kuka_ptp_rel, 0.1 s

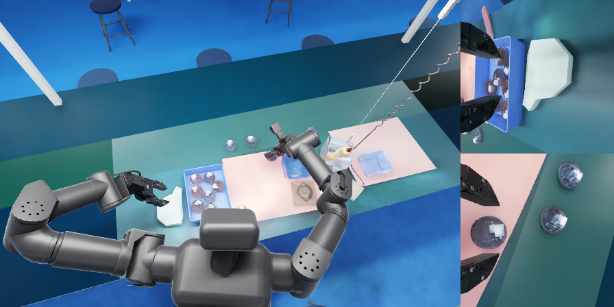R joints -75 -35 78 -64 -59 56 19, 640 -202 63, 35 28 -90, 64 -77 1, 74. L joints -5 124 -29 -135 -114 -9 27, 306 286 164, 17 -47 -87, 94 35 0, 61. Camera -90 -11 1272, 50 2 -87, 8 -100 2

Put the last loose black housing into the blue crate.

R: PTP_REL {A1 0.66, A2 0.63, A3 0.32, A4 1.28, A5 0.50, A6 -1.09, A7 0.30}
R: GRIP(75.4)
L: GRIP(60.1)
